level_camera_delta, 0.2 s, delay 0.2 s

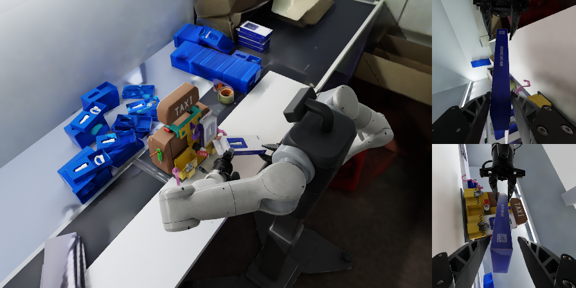R 199 1123 904, -94 -31 12, 32 -94 7, 50. L 56 1072 852, 35 21 92, -31 95 -10, 29. Camera 1227, 0 77 64, 100 0 0

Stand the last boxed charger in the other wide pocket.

R530510496500500500501 L500500500500500500493
